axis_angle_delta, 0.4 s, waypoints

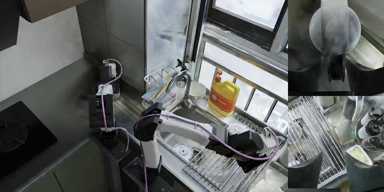R 255 -444 212, 70 -40 -59, -51 -86 -1, 50. L 198 352 100, 58 57 -59, 70 -71 0, 49. Camera -422 -530 1126, 49 50 -71, 71 -70 0

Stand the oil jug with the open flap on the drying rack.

right position: 0.1 0.2 0.3; rotation: -0.70 -0.43 0.57 0.6; gripper: 5.0
left position: 0.0 0.0 0.0; rotation: -0.74 -0.01 -0.67 0.2; gripper: 4.6
